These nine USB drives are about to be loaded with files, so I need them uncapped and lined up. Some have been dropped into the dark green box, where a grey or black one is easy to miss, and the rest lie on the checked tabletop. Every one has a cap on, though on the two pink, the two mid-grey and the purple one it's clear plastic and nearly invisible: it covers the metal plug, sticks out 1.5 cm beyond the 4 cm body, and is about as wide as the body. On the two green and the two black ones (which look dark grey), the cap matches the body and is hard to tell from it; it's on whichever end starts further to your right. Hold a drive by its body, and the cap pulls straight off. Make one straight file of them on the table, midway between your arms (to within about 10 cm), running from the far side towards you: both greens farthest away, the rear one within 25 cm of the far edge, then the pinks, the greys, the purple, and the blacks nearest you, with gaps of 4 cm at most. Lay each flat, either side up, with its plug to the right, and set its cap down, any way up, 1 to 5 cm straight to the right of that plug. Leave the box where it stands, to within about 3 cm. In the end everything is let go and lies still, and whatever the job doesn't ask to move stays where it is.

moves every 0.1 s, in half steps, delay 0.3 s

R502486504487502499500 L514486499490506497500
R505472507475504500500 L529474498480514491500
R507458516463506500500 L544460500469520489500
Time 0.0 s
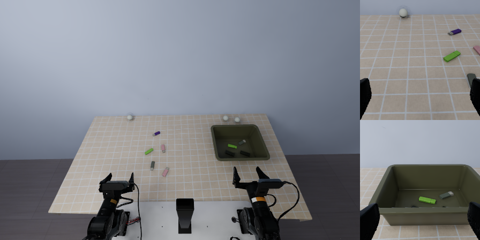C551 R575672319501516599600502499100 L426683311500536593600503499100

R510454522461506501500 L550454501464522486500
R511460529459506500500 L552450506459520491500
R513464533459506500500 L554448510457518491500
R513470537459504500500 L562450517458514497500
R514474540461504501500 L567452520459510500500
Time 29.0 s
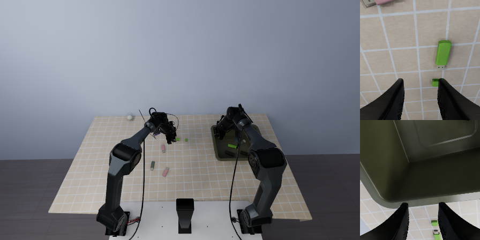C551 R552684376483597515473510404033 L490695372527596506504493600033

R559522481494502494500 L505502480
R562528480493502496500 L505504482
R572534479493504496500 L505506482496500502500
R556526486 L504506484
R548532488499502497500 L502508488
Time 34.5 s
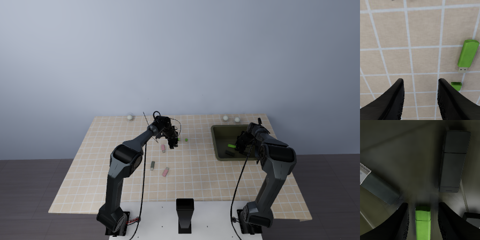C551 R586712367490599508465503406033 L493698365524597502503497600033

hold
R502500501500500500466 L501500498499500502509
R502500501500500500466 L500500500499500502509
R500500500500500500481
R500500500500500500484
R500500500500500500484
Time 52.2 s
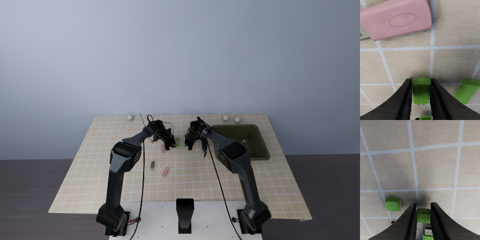C551 R507711372478597506494505400016 L488711370537593500503499600017

R507514499
R507514499
R507512499
R508512498
R508514498
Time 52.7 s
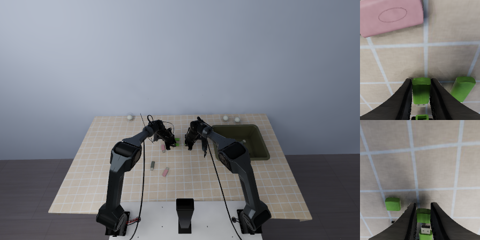C551 R507711372478597506494505400016 L489711371538593502502497600017

R507514499
R507514499
R507512499
R507512499
R508514498
R508514498
R507514499
R507514499
R508514498
R508514498
R507514499
R507514499498500496518 L500500500500500500517
R507512499498500496518 L500500500500500500517
R507514499498500496515 L500500500500500500514
R508514498
R507512499
R507514499
R508514498
R508508498 L493484489503506502500
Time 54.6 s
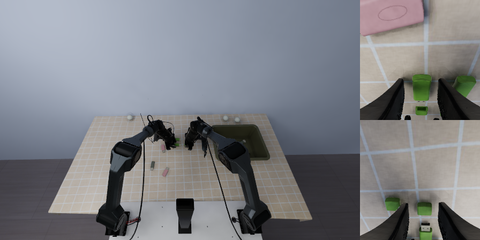C551 R507711372478597506494505400033 L489711370538592502502498600033

R508502498 L487466479508512502500
R509498496 L485460471515524506500
R510494494497500498500 L487456470522534506500
R509490496 L490454473528542507500
R509488496 L492456474531544506500
R512488495 L494458474533544507500
R512488495496498500500 L494460474533544507500
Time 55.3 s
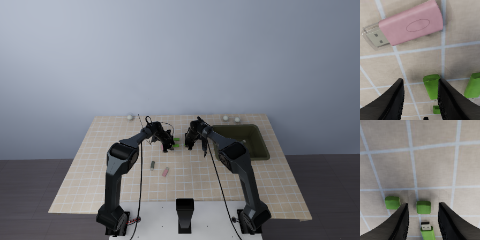C551 R507709372478597506494505400033 L486708364535594502517491598033

R510484494 L495462472532546509500
R511482493496500502500 L495464472532546509500
R509478492 L495466472529546510500
R510478487496500502500 L494466474529546510500
R512482484495498502500 L495466472529546510500
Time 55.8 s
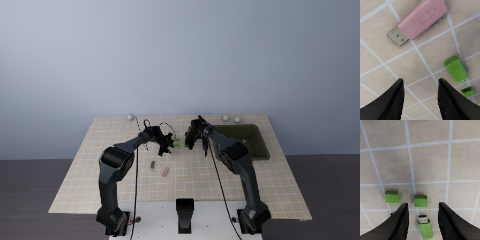C551 R507706371478597505494504400033 L483705356531595508547477585033

R512486484493498501500 L493468471529546510500
R512486484493498501500 L493468471529546510500
R513484485493498501500 L495470472529546510500
R510490483495500502500 L495470472530546512500
R508496482495500502500 L495472472530546512500
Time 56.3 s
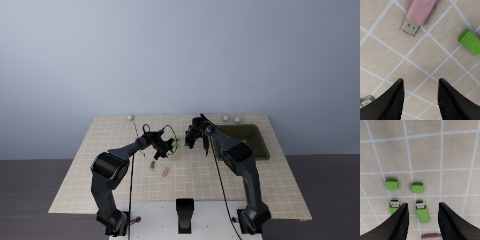C551 R507700369475597504494503400033 L481703348528595513572470563033

R506502481495500502500 L495472472527544513500
R504504484 L495472472527544513500
R502504485495498502500 L496474470525546512500
R500502484 L496476470527546513500
R498502483 L496476470525546512500
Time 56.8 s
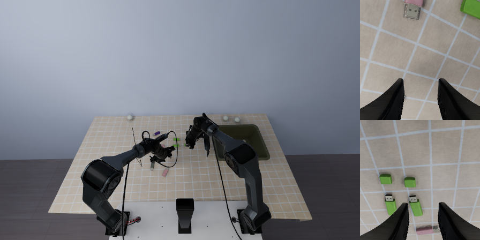C551 R507697365473596502493500400033 L478701339524595519591472530033

R499502481497498501500 L496476470524546514500
R499508486 L495478472524546514500
R498512492 L496480470524546514500
R498516496 L498484471523544516500
R497516498497498501500 L498484471523544516500
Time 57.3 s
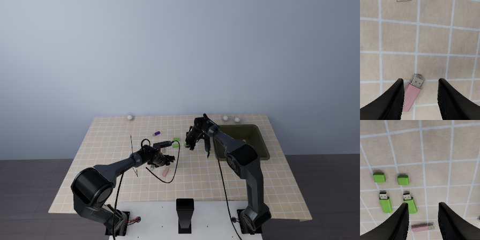C551 R507696363471596501494499400033 L475701331521595523598479500033

R498520499 L497486473523544516500
R499522497 L498488476522540515500
R501522498 L500488484517532510500
R501524498 L503492490513520505500
R501522498 L506494494509512500500
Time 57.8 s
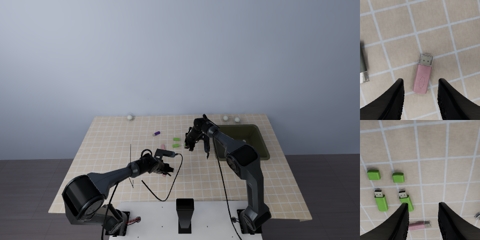C551 R506697362470595500494499400033 L473702324516595528595493469033

R501522498 L507496495508508498500
R501522498 L506496497508506498500
R501522498 L506496497508504498500
R501522498 L505496498506504497500
R502522497 L506494501506502497500
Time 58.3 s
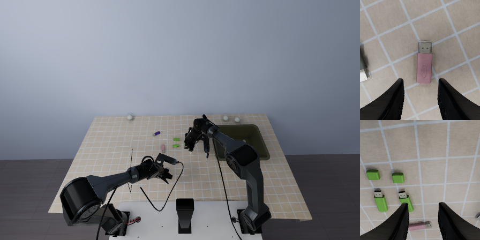C551 R505697362470595501494499400033 L472704321515595529591499458033

R504520498 L507490504505502496500
R504520498 L509488505505500496500
R503518499 L508486507505500496500
R503518499 L508486507505500496500
R503518499 L508486507505500496500
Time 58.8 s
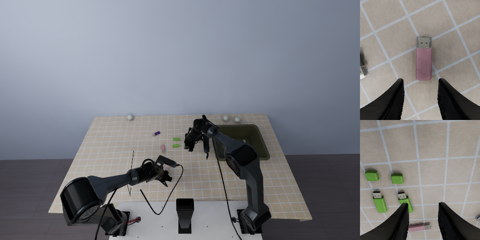C551 R505698362470595500494499400033 L471705320515594530590500457033

R503518499 L508486507505500496500
R503518499 L508486507505500496500
R503518499 L508486507505500496500
R503516499 L506486506505500496500
R503510499 L507488504
R501504498 L505490503
L505492503
L502494504
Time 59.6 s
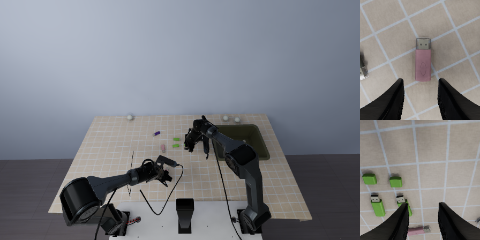C551 R505700362471596499495498400033 L472704320516594531590499456033

L502494504
L502492504
L502494504
L502494504
L502494504
L503494502
L503494502
L502494504
L503494502
L503494502
L502494504
L502494504
L504508505
L505520507
L503522506
L502526505
L499526506
